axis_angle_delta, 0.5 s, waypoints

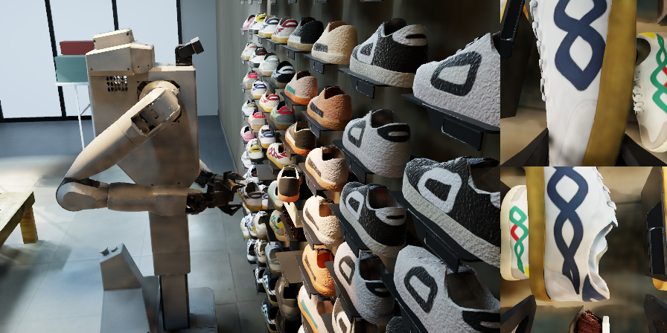R 294 -122 224, 86 49 -15, 18 -2 98, 89. L 335 82 185, 79 -61 3, -7 -14 -99, 47. Camera 70 -1746 949, 15 93 -34, 99 -16 0

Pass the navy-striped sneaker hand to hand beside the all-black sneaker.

right position: -0.6 2.2 -1.6; rotation: -0.21 0.29 0.93 1.6; gripper: 9.0
left position: 0.2 0.0 0.2; gripper: 0.6
